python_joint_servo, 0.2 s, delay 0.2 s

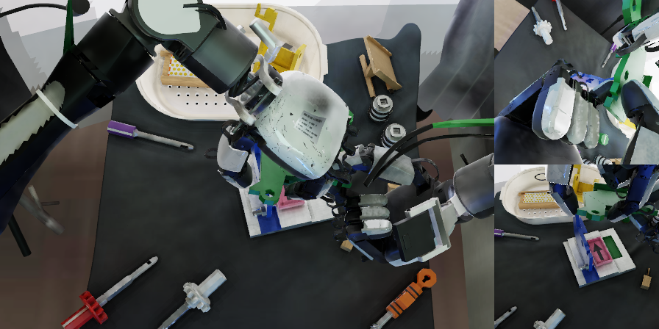R joints -4 -51 61 -146 73 -111, 390 -47 215, 50 87 -4, 40 -19 90, 8, tips 17 91 77, 17 58 81, 20 76 14, 36 76 4, 53 77 -6. L joints -12 -86 87 127 -81 -58, 364 21 239, -69 17 -71, -10 -99 -14, 39, tips 43 -102 62, 39 -39 65, 22 -65 6, 36 -66 -10, 51 -64 -22. Camera 148 15 843, 36 5 -93, 8 -100 -2
right.servo_j([-0.077, -0.895, 1.061, -2.549, 1.282, -1.937])
right.gripper.move(0.008)
right.move_thumb(0.017, 0.091, 0.077)
right.move_index(0.017, 0.058, 0.081)
right.move_middle(0.020, 0.076, 0.014)
right.move_ring(0.036, 0.076, 0.004)
right.move_little(0.053, 0.077, -0.006)
left.servo_j([-0.217, -1.504, 1.525, 2.225, -1.422, -1.015])
left.gripper.move(0.039)
left.move_thumb(0.043, -0.102, 0.062)
left.move_index(0.039, -0.039, 0.065)
left.move_middle(0.022, -0.065, 0.006)
left.move_ring(0.036, -0.066, -0.010)
left.move_little(0.051, -0.064, -0.022)

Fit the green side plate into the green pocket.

right.servo_j([-0.239, -0.867, 0.998, -2.386, 1.079, -1.805])
right.gripper.move(0.000)
left.servo_j([-0.341, -1.301, 1.419, 2.269, -1.323, -1.155])
left.gripper.move(0.045)
